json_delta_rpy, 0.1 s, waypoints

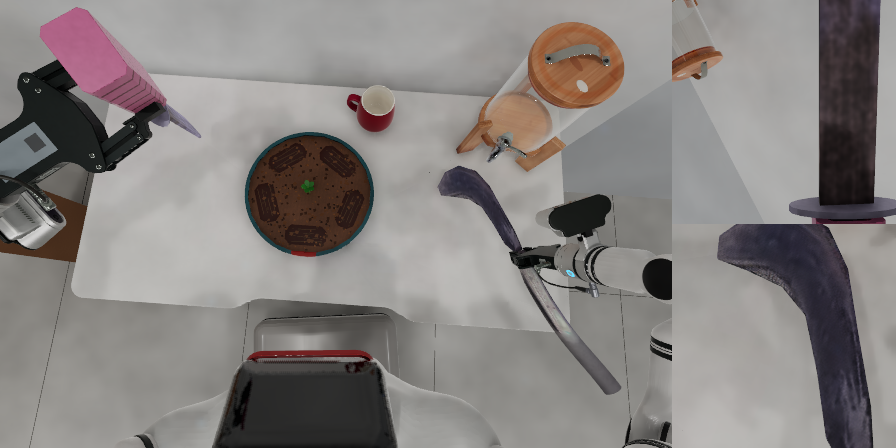R 266 -400 119, 19 6 -98, 30 -95 0, 24. L 343 162 578, 56 -83 9, 73 53 43, 41. Camera 174 -15 859, 20 0 -98, 2 -100 1

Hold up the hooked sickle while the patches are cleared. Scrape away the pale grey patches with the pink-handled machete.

{"right": {"position": {"x": 0.6, "y": 0.8, "z": 0.6}, "rotation": {"roll": 0.0, "pitch": 0.0, "yaw": 0.1}, "grip": 0.00}, "left": {"position": {"x": 3.0, "y": 19.4, "z": -39.5}, "rotation": {"roll": 0.6, "pitch": -2.3, "yaw": 1.9}, "grip": 0.00}}
